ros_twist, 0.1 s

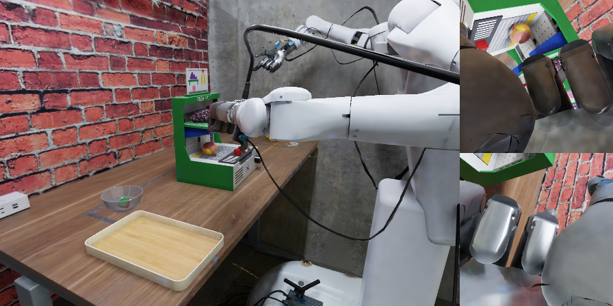R 589 -342 464, 35 94 -7, -34 20 92, 45, tips -23 -129 249, -21 -184 250, -3 -137 150, 18 -140 143, 34 -152 127. L 395 294 231, 39 -39 -83, 81 -28 51, 75, tips -55 123 240, -56 211 239, -19 146 142, 0 150 131, 19 159 122. Camera 42 970 418, 45 -85 -28, -88 -47 0

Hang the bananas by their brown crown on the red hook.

right_twist: {linear: {x: -0.038, y: -0.075, z: 0.004}, angular: {x: -0.17, y: -0.31, z: 0.10}}
right_gripper: {position: 0.049}
right_thumb: {thumb_x: 0.000, thumb_y: 0.000, thumb_z: 0.000}
right_index: {index_x: 0.000, index_y: 0.000, index_z: 0.000}
right_middle: {middle_x: 0.000, middle_y: 0.000, middle_z: 0.000}
right_ring: {ring_x: 0.000, ring_y: 0.000, ring_z: 0.000}
right_little: {little_x: 0.000, little_y: 0.000, little_z: 0.000}
left_twist: {linear: {x: 0.003, y: -0.007, z: 0.001}, angular: {x: 0.00, y: 0.00, z: -0.03}}
left_gripper: {position: 0.078}
left_thumb: {thumb_x: 0.000, thumb_y: 0.000, thumb_z: 0.000}
left_index: {index_x: 0.000, index_y: 0.000, index_z: 0.000}
left_middle: {middle_x: 0.000, middle_y: 0.000, middle_z: 0.000}
left_ring: {ring_x: 0.000, ring_y: 0.000, ring_z: 0.000}
left_little: {little_x: 0.000, little_y: 0.000, little_z: 0.000}
